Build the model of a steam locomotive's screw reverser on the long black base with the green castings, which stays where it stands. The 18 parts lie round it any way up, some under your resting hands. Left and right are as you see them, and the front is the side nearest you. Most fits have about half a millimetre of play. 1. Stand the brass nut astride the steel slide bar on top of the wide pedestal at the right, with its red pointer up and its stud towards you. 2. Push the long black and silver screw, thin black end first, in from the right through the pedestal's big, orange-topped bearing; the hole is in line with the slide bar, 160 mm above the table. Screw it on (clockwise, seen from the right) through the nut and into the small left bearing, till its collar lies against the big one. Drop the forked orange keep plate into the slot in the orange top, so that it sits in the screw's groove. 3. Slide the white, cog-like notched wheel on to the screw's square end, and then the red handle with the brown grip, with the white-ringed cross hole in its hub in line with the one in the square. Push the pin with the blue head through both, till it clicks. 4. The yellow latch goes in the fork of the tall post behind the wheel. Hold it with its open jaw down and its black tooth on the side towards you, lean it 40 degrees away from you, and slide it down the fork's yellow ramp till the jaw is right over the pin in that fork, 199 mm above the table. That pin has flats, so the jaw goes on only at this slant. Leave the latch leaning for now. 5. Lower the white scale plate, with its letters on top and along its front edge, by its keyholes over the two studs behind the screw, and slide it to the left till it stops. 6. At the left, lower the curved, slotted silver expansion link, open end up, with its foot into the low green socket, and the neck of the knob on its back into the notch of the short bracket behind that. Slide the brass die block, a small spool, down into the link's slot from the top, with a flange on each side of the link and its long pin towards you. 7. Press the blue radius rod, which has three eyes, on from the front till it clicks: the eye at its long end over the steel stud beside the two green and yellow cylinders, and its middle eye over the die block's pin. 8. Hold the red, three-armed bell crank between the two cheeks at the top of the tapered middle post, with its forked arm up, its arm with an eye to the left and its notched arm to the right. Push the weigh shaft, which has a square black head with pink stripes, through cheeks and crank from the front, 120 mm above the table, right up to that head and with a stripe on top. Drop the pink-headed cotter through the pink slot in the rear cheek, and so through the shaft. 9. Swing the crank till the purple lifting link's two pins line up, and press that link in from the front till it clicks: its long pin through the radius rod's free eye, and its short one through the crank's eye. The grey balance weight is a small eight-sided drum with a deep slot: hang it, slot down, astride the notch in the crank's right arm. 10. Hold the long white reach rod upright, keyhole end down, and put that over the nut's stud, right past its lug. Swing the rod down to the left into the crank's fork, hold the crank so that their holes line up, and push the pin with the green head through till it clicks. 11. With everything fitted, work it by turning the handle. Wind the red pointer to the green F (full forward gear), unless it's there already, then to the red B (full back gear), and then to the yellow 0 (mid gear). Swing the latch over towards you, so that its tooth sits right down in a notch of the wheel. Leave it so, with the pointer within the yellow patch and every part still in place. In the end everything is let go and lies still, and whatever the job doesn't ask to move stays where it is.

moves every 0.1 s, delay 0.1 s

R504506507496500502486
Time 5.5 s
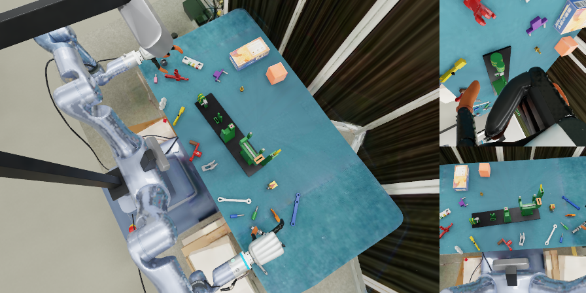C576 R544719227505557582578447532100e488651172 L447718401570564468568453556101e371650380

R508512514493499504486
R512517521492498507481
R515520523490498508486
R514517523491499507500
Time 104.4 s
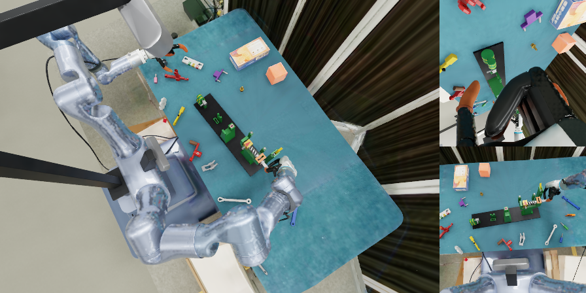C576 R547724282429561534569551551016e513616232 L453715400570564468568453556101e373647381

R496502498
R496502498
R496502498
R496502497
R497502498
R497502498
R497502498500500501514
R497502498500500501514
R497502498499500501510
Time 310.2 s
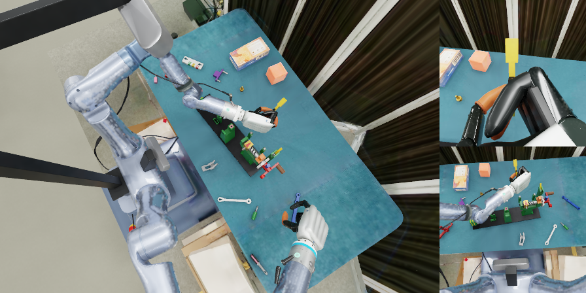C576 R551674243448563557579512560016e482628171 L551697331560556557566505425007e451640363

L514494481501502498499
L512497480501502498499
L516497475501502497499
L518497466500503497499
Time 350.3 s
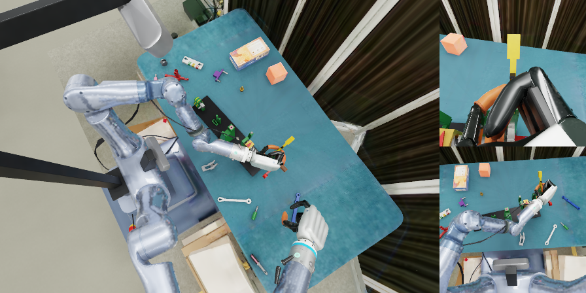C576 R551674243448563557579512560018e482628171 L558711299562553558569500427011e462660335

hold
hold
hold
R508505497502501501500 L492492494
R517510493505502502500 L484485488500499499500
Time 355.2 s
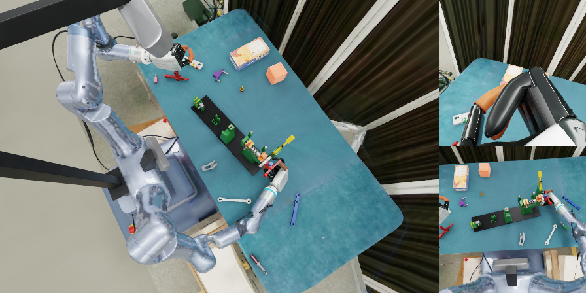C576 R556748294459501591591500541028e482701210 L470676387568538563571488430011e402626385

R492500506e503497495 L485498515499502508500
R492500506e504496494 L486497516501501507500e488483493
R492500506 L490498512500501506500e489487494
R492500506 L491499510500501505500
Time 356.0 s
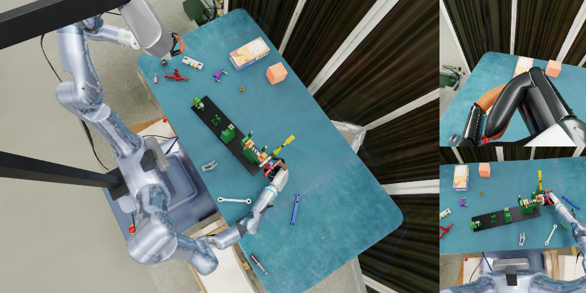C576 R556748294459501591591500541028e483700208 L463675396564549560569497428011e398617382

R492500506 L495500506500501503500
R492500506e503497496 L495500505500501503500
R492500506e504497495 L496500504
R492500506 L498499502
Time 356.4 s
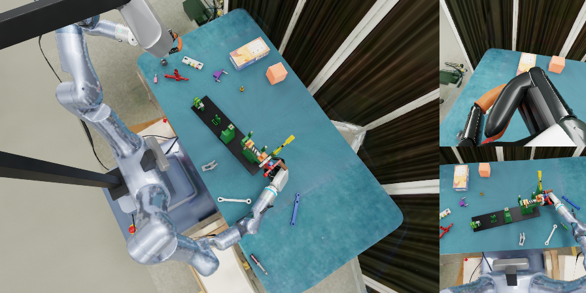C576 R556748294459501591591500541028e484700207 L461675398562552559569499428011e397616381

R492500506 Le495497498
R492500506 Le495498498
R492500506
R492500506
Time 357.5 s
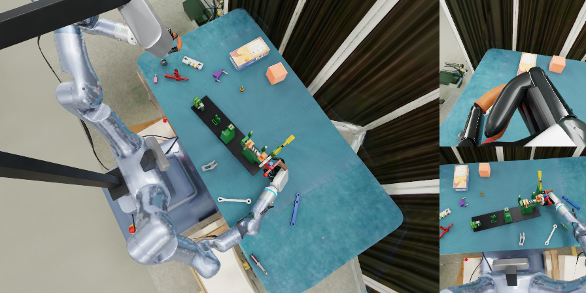C576 R556747294459501591591500541029e485698205 L460675398562552559569499428011e396616381

R501477499
R501486497
R500498497
R500502498
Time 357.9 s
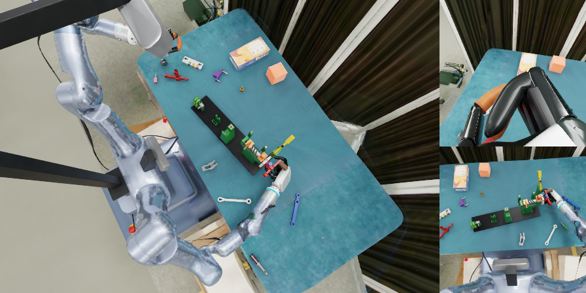C576 R556741294459500591591500541029e486696201 L460675398562552559569499428011e396616381

hold
hold
R501503500500500500511
R501506500500500500511
R500504501501500500507
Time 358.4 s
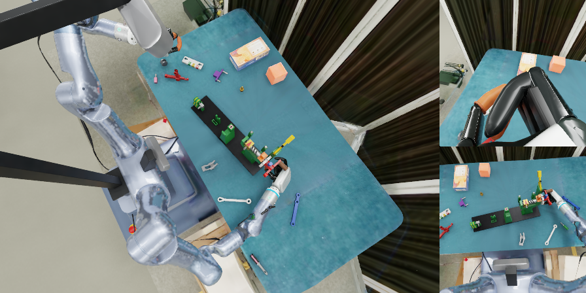C576 R557742293459501591591500541034e486696202 L460675398562552559569499428011e396616381

R500504502
R500505502
R500504502
R500504502
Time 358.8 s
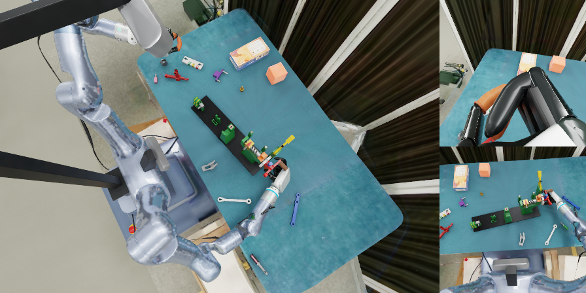C576 R557745293459501591591500541035e485698204 L460675398562552559569499428012e396616381

R501505502
R500503502
R500503502
R501506502
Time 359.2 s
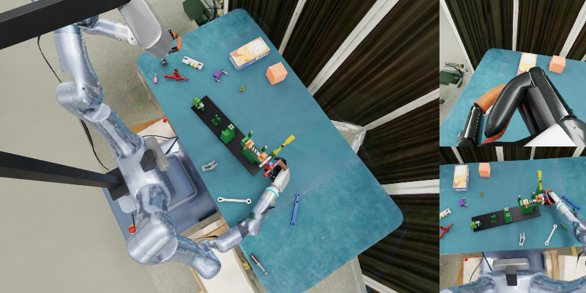C576 R557747293459501591591500541035e485698206 L460675398562552559569499428012e396616381

R500504502
R498500504e503498498
R496499505e502498497
R497499504
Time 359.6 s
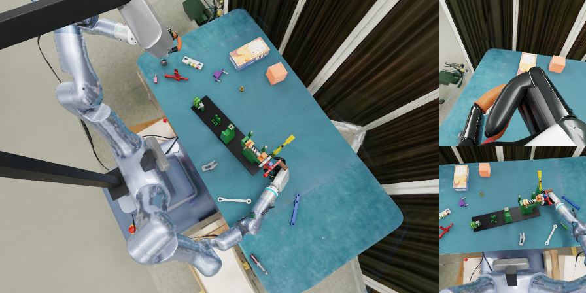C576 R556748295459501591591500541035e485699207 L460675398562552559569499428012e396616381

R497500503
R496500504
R496500504
R495500506
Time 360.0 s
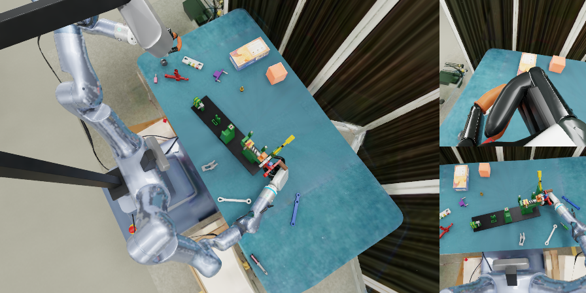C576 R556748295460501591591500540035e485699206 L460675398562552559569499428012e396616381

R493500507
R493500506
R497501502
R498501501
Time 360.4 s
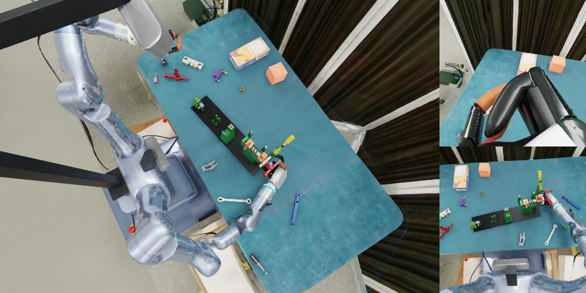C576 R554748297459500591591500541036e484699207 L460675398562552559569499428012e396616381

hold
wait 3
R497501498
R496501496
R495501496
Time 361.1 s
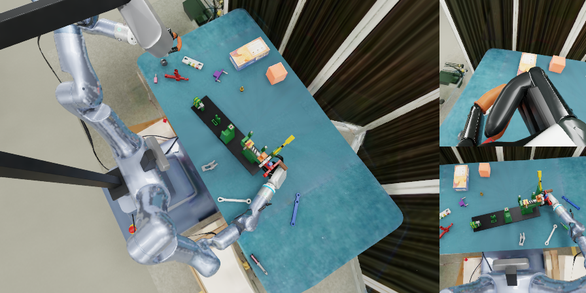C576 R554748297459500591591500541037e484699206 L460675398562552559569499428012e396616381

R495501495
R495501495
R495501495
R495501495
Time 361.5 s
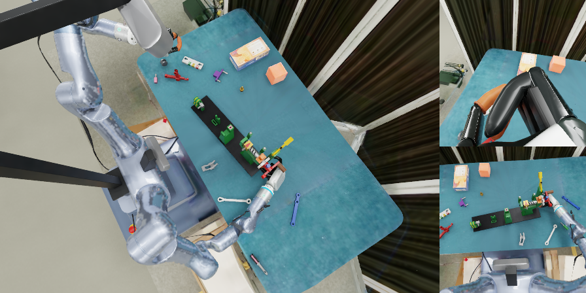C576 R552748295459500591591500541037e482699204 L460675398562552559569499428012e396616381

R495500495
R495500495
R495501495
R497501497
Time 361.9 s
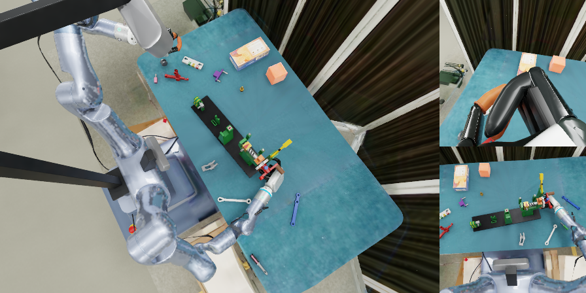C576 R551748293459500591591500541038e481699203 L460675398562552559569499428012e396616381

R499500498
hold
hold
R509500492 L500510496500500501500
R518500485 L500520491
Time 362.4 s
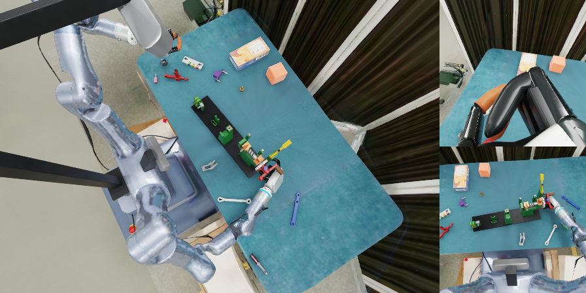C576 R550748293459500591591500541038e481699202 L460675398562552559569500428012e396617381

R525495476 L500529486499501502496
R523487475 L501532484499502502500
R520486477 L501530486
R513481477 L501530486499502502500
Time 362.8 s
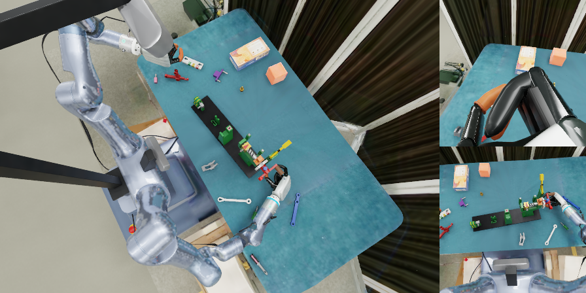C576 R558746284459500591591500541038e486695200 L460686393562552559568502427012e397623384

R507475476 L501531485
R505474473 L501532484500502502500
R504485482 L500520489
R502484483 L500520490
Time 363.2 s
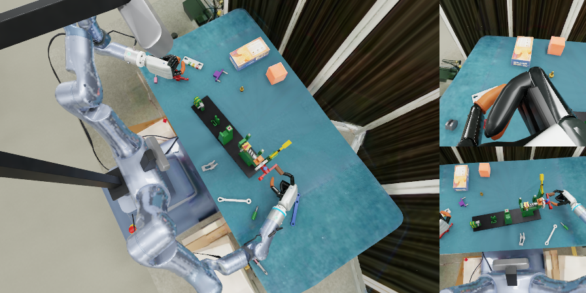C576 R561737274459500591591500541038e486690192 L460698388562554557566504425012e398632387

R500477479 L501527487500501501500
R503473473e493487481 L501533485500501503500
R502484483e495494490 L501519491
R501484484 L501519491499501501490
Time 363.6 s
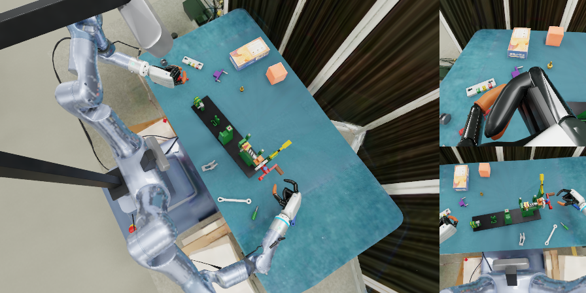C576 R561729266459500591591500541038e485685186 L460708383562555557565506424012e398639388

R499476479 L501526488500501501490
R500472473 L501533485500502502500
R501482483 L501520490
R500482485 L501519490e496516499
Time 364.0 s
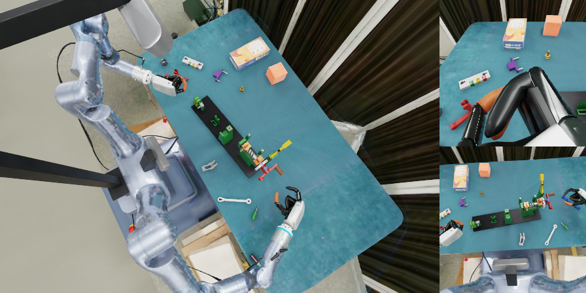C576 R561721258459500591591500541038e483679180 L461718379562556555563507423000e399647388

R497476480 L501526488501501501500e496522498
R498471474 L500533484500502502500
R499482484 L501520490
R496481486e491494493 L501520490500501501500
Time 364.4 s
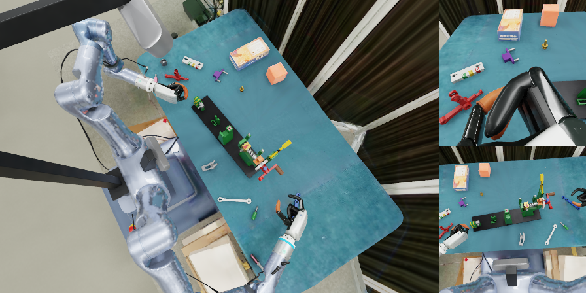C576 R559713250459500591591500541038e480674175 L461727374562556555561509422000e398655387

R492475482e487491490 L501526488501501502500
R493473476 L501532484
R496483485 L501519490
R492482487 L501519490500501501500
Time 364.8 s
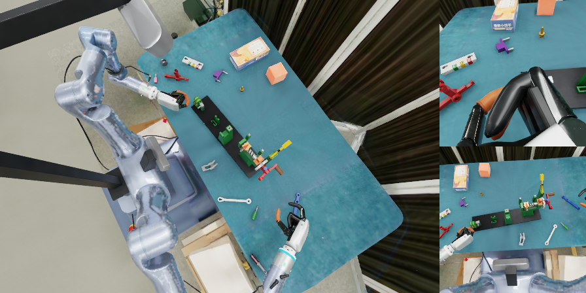C576 R556704243459500591591500541038e476670171 L461737370561557555560511421000e398664385

R485476485 L501526488501502501500
R484472480 L501532484500502502500
R491483488 L501519489
R488487493 L503516493
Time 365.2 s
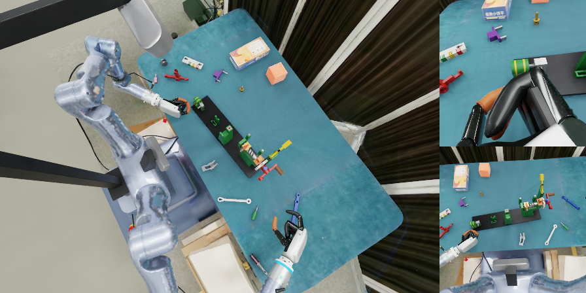C576 R551696237459500591591500541038e470664167 L461747365562558553558513419000e399672382

R482486495 L504519495
R483486494 L504519494
R487489495 L504515495
R490490496e488500499 L503512496
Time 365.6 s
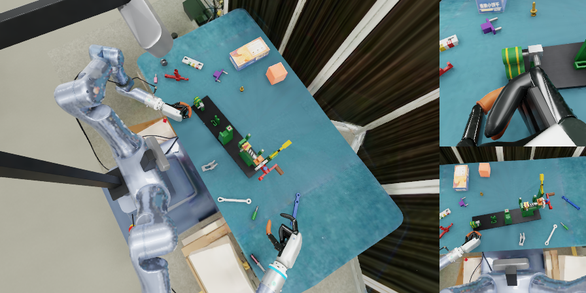C576 R544692235459500591591500541038e464661166 L462754363562558553558513419000e399678379

R491493499e489502500 L504508499
R492497501 L506505501
R493498501 L506504503
R495497500 L506504502
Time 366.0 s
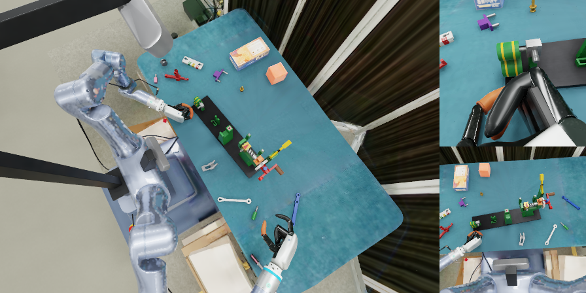C576 R540690235459500591591500541038e460661165 L464757363561558553558513419000e399681377

R495497501 L506503502
R494497501 L506503502
R496498500 L504503502
R499498500 L503501500
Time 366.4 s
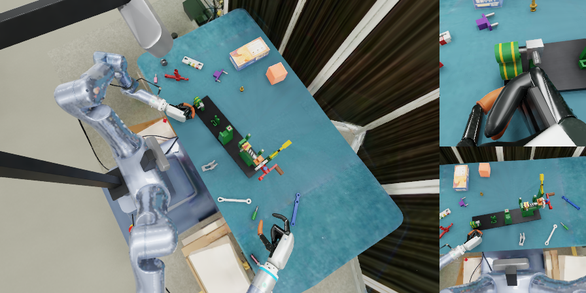C576 R538690235459500591591500541038e457661165 L466759365561558553558513419000e400682376

R501498500 L502500499
R501498500
R501498500
R501498500
R501498500
R502498499
R502498499
hold
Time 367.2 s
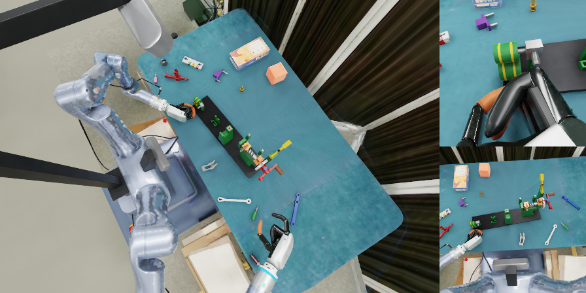C576 R537689235459500591591500541038e457661165 L466759365561558553558513419000e401683375

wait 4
L502500501
L503500503
L504500504
L504500504
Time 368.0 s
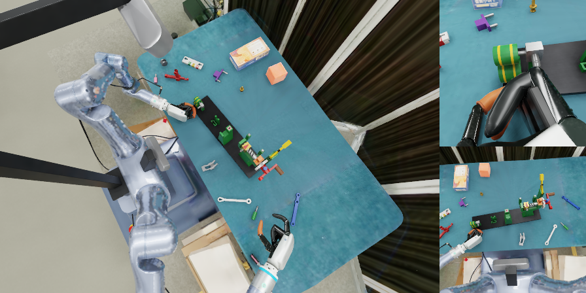C576 R538689235459500591591500541038e457661165 L467759365561558553558513419000e401683375

L505500504
L504500504
L504500503
L500500500
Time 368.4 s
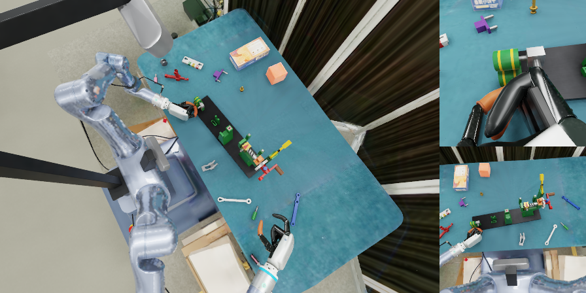C576 R538689235459500591591500541038e457661165 L469759367562558553558512419000e402683375

L500500500
hold
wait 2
L501500502
L502500503
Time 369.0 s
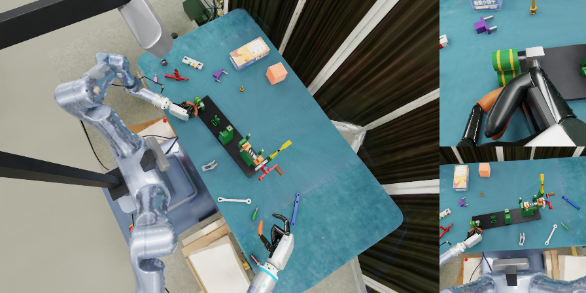C576 R538689235459500591591500541038e457661165 L469759366562558553558512419000e402683375

L503500504
L504500505
L504500505
L504500505
